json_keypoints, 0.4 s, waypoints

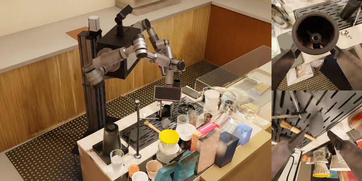R 480 -248 70, 9 -39 -92, 98 21 0, 59. L 461 64 77, 39 -45 -81, -75 -66 0, 52. Base. Camera 837 -1678 1252, -30 77 -56, 93 36 0
{"right": {"points": [470.0, -200.7, 180.2, 441.9, -256.0, 70.3, 518.7, -239.2, 70.2]}, "left": {"points": [413.7, 117.5, 173.3, 433.7, 40.5, 76.6, 487.7, 87.6, 76.8]}, "base": [0.0, 0.0, 0.000]}

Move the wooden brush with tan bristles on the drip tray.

{"right": {"points": [447.4, -238.3, 197.4, 435.3, -282.7, 83.5, 480.9, -257.7, 80.8]}, "left": {"points": [413.8, 117.6, 173.3, 449.2, 54.0, 76.7, 472.6, 74.4, 76.8]}}
